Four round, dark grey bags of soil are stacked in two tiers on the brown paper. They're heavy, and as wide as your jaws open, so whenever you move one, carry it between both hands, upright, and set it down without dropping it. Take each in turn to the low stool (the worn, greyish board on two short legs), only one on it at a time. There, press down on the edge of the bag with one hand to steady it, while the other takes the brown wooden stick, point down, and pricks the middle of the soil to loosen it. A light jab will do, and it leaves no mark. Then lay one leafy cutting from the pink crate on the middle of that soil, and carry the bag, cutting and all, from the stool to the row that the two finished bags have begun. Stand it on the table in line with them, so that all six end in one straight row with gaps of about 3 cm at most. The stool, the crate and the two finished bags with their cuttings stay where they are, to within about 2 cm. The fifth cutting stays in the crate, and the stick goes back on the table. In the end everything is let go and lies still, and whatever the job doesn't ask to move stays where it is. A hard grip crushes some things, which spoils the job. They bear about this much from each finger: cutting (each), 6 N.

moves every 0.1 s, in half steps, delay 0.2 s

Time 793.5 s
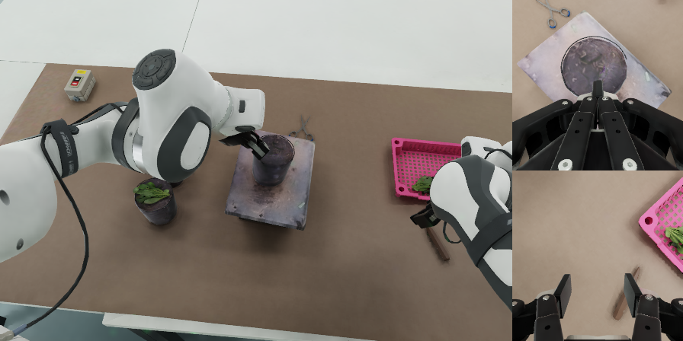C557 R590682338484597520580501560056e576587213 L503659368542587526558496419000e404578260

R578538458489534489500 L498496508508484504500
R568554466489536489500 L495496510508490504500
R559566475489536489500 L493496512508492504500
R549578483487534489500 L493494512508494504500
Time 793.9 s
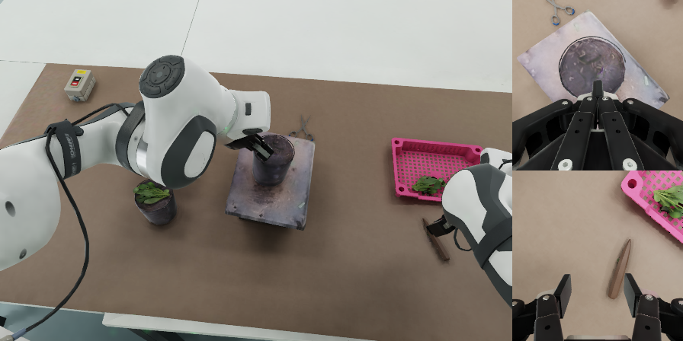C557 R600687334488598517587502549056e574587214 L503660367541587528563496422000e405578259

R543584490486532491500 L493494512508494504500
R534580496486528493500 L496496508506496504500
R524558501488520495500 L498496504
R516550503492514498500
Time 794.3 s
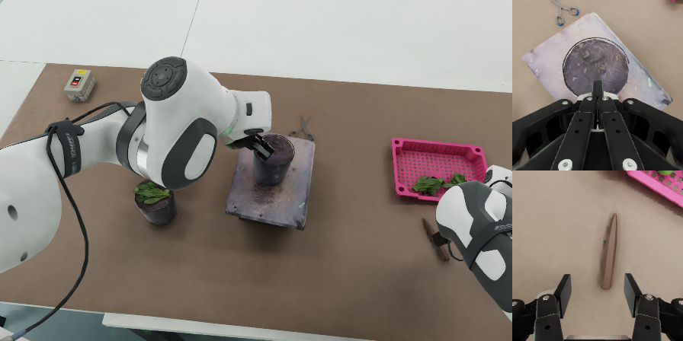C557 R607699331495599514594500534056e573586219 L503659369539587531565498424000e405578259

R510540505494510498500
R508536502496506498500
R506532502496506498500
R506526500496504498500
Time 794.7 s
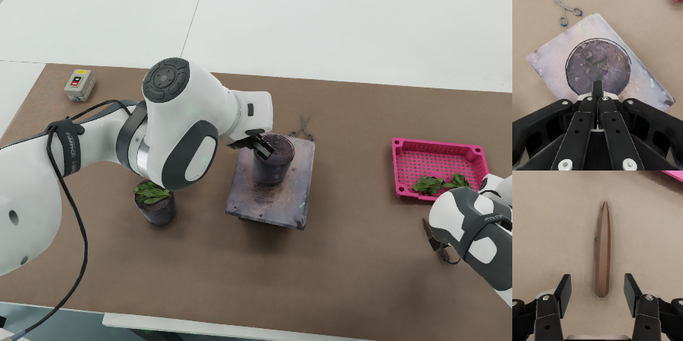C557 R609707331496599511596501527056e576583228 L503659369538587532565500424000e405578258

R504522502
R504520502
R502520502
R502520502
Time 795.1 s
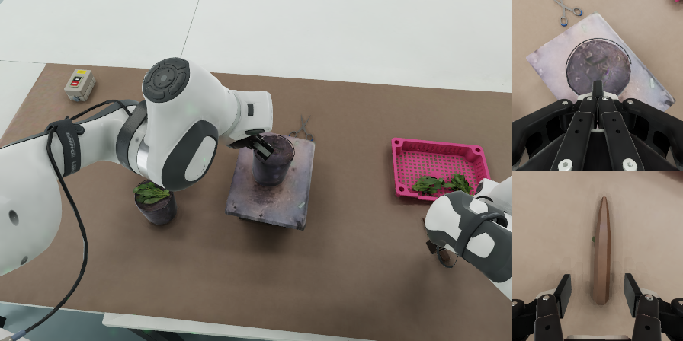C557 R609711331496599510596501527056e578581232 L503659369538587532565500424000e405578258

R502518502
R502512502
R502506502
hold
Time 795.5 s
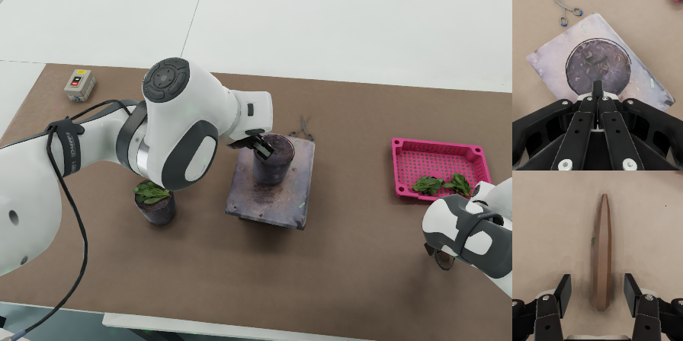C557 R609714331496599510596501527056e580581235 L503659369538587532565500424000e405578258

hold
R502498502
hold
hold
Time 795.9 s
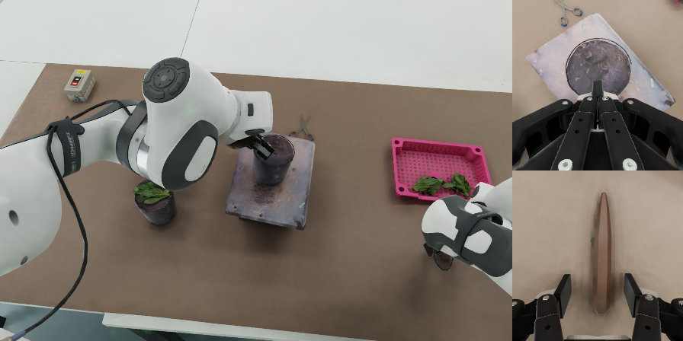C557 R609715331496599510597501526056e581580235 L503659369538587532565500424000e405578258

hold
R500498504
R500498504
hold
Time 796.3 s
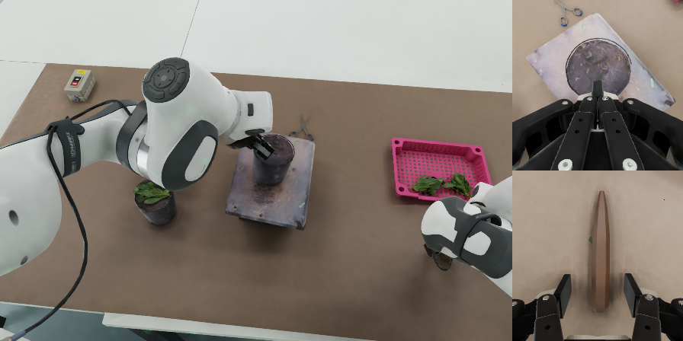C557 R610715331497600509597500525056e581580235 L503659369538587532565500424000e405578258

hold
hold
hold
hold
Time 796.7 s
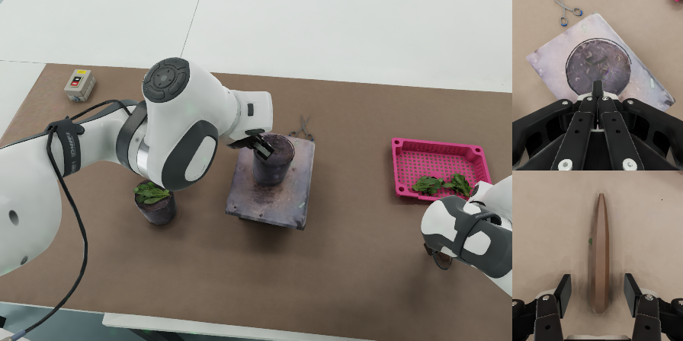C557 R609715331497600510597500526056e581580236 L503659369538587532565500424000e405578258

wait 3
R500498500500500500460
R500498500500500500460
R500500498500500500460
R500500498500500500463
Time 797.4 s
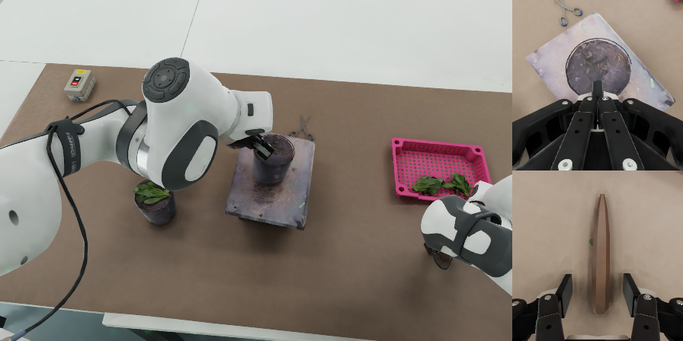C557 R609715331497600510597500526045e581580236 L503659369538587532565500424000e405578258

R500500498500500500481
R500500498500500500483
R500500498500500500483
R500500498500500500483
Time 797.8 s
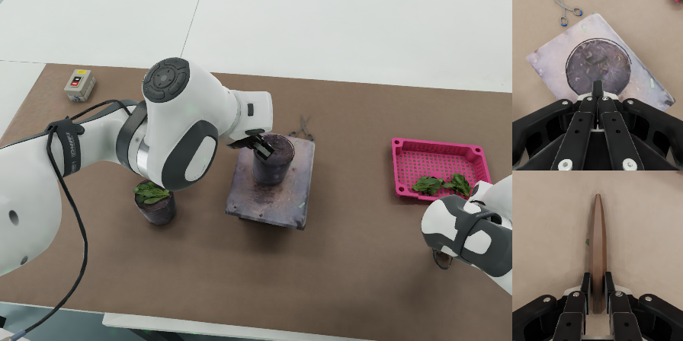C557 R609715331497599510597500525017e581580235 L503659369538587532565500424000e405578258

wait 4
R498476498
R498450498
R490422503494506498490
R484398507490510495490
R477386509488514491490
R486414503492510492490
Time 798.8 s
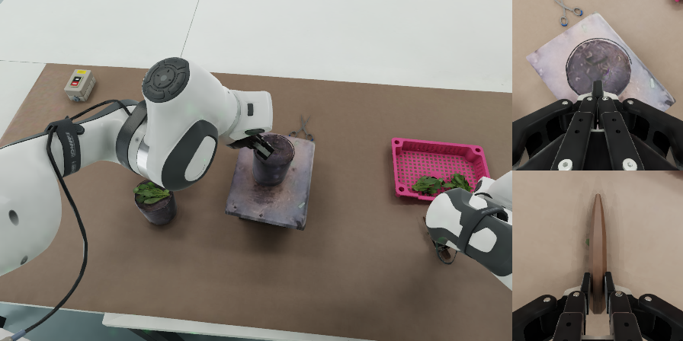C557 R608709332495600506597503523017e579581232 L503659369538587532565500424000e405578258

R484418503488514491490
R480422503482518493490
R472416508476522493490
R465408516476522495490
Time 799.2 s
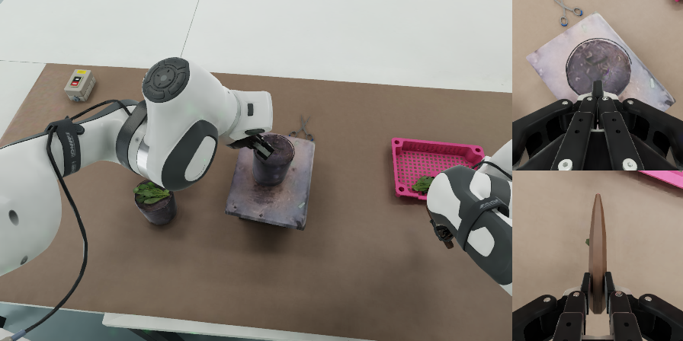C557 R605696332498600499599502516017e575583228 L503659369538587532565500424000e405578258

R463406520474524495490
R461410520474522497490
R457414524472522501490
R450418527472524502490
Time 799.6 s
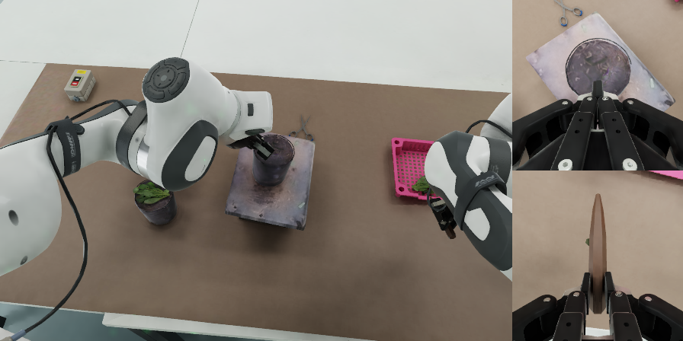C557 R600681333501599486600499503017e574583230 L503659369538587532565500424000e405578258

R450422531472522504490
R442426535470522506490
R436428537470522508490
R436436537471520510490
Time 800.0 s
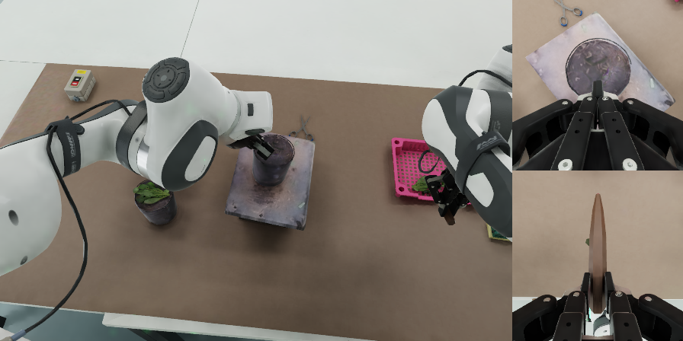C557 R595670334500597475600498492017e576582236 L503659369538587532565500424000e405578258

R428440538471522510490
R420442540471522512490
R420448538473520513490
R414454541473518515490
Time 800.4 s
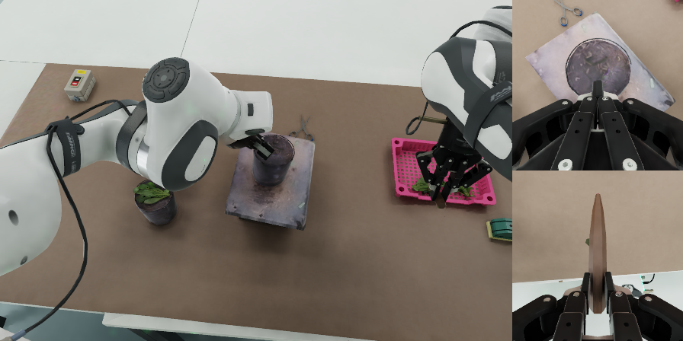C557 R587661338493592462598498478017e585580247 L503659369538587532565500424000e405578258

R408458543471520514490
R406462541473518517490
R400464543473518519490 L500508500
R396466542473518519490 L500512500
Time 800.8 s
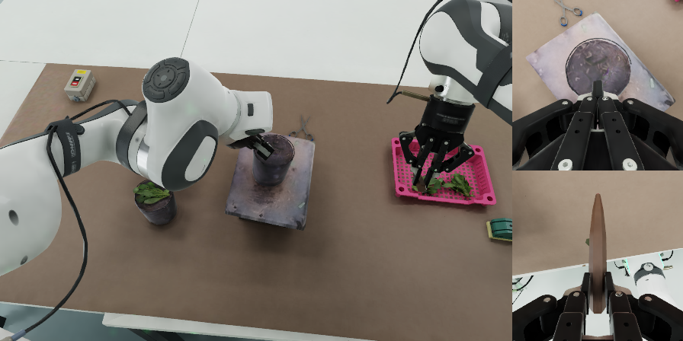C557 R575654343484585450593497464017e598580261 L503659369538587532565500424000e405578259

R392466540473518519490 L500518500
R386466538473518521490 L500520500
R382462538473520523490 L500522500
R380458534473520527490 L500522502
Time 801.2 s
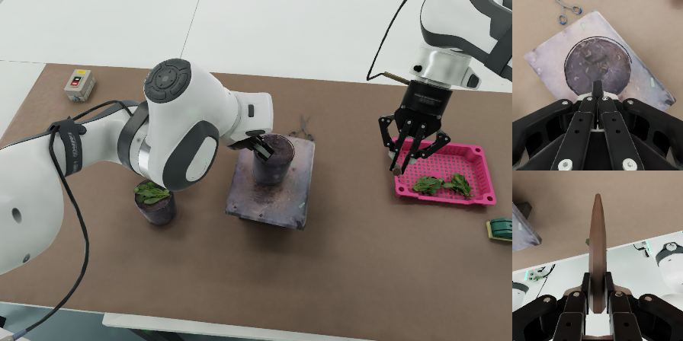C557 R564651349474578443589496454017e608585274 L503661369538587531565499424000e406578259

R380456534473522527490 L500520502
R382454534473522527490 L500520502
R384454534475522527490 L498518502
R384454536476522529490 L498516500
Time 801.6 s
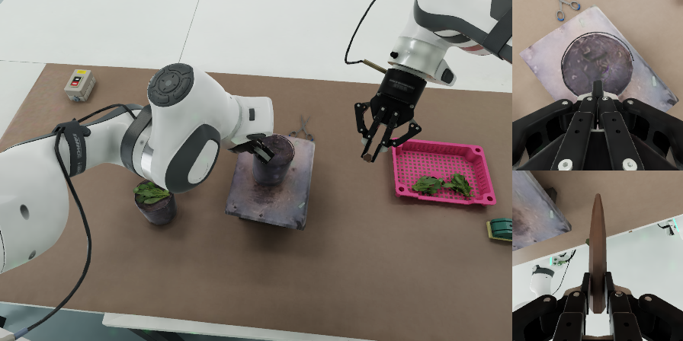C557 R552649354462570439583497445017e613590284 L503663369537588531565499424000e406578260

R382454538476522529490 L498512500
R384456538478522529490 L498510500
R382454538478524529490 L498510500
R382454538478524529490 L496512500
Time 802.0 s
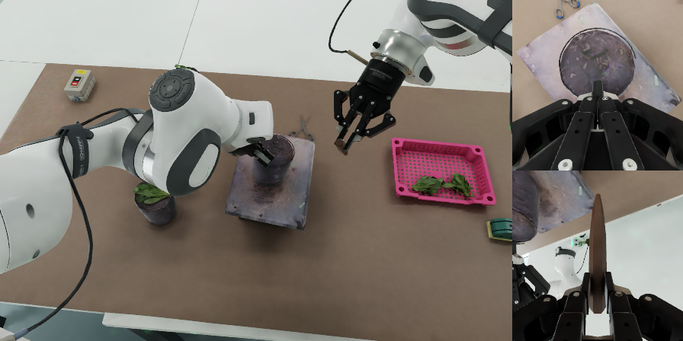C557 R538645359449558437576497435017e614596292 L503665368537588531565499424000e406578261

R386454536478524529490 L496514500
R386452536480524531490 L494518498
R386452538480524531490 L494520498
R390452536482524531490 L494522496
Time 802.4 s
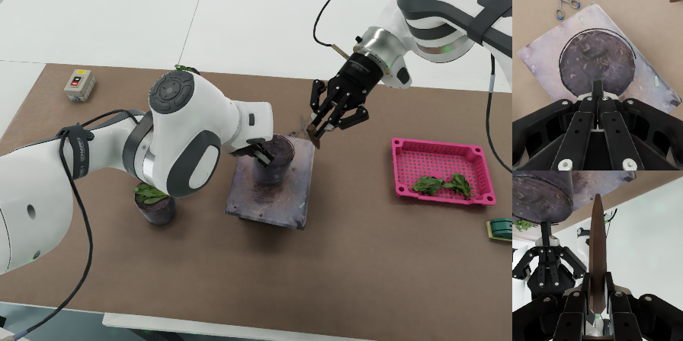C557 R523641365434545440566498425017e613601297 L503666369538587531565499424000e406578261

R398468531483522527490 L492522496
R406484527485518527490 L492522496
R431510514489512521490 L492522496
R450524505491508516490e489510511 L492522496
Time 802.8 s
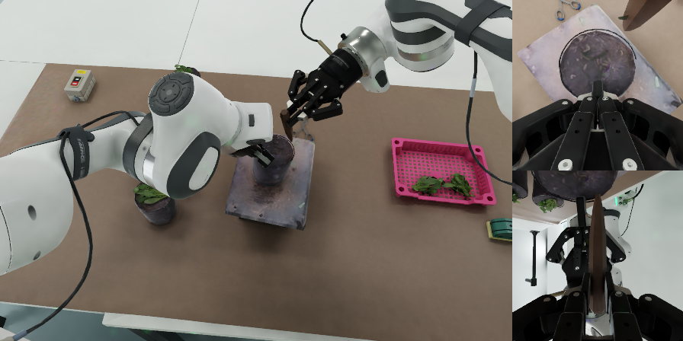C557 R510639371423533445558499418017e612603300 L503666369538587532565499424000e406578261

R466520498493504514490e492504506 L492522496
R472518497497504512490 L492522496
R474512497501502512490 L492520496
R474508495503502512490 L492520496
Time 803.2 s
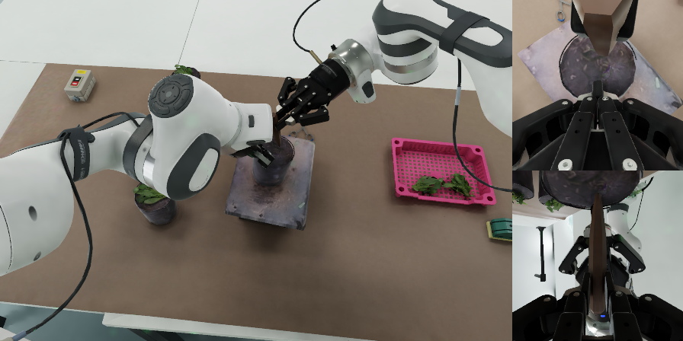C557 R507645372421529446556496417017e612606303 L503666369538586533565500424000e406578261

R474506495503502512490 L492520496
R474504495501502512490 L492520494
R474506497501502512490 L492520494
R474508497501502512490 L492520494
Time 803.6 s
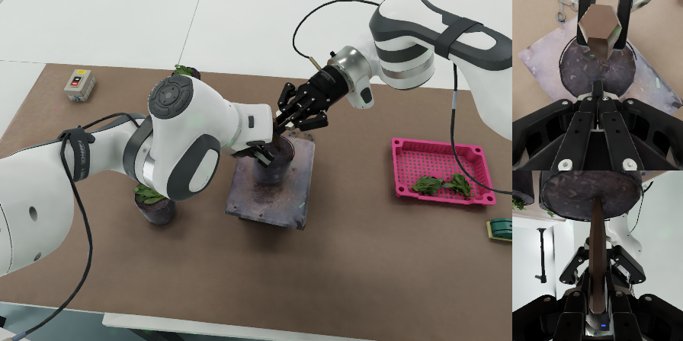C557 R507649372421529446556496417017e611606303 L503666369538586533565500424000e406578261

R474514495503502510490 L492520494
R474514495503502510490 L492520494
R474514495503502510490 L492520494
R474514495503502510490 L492520494
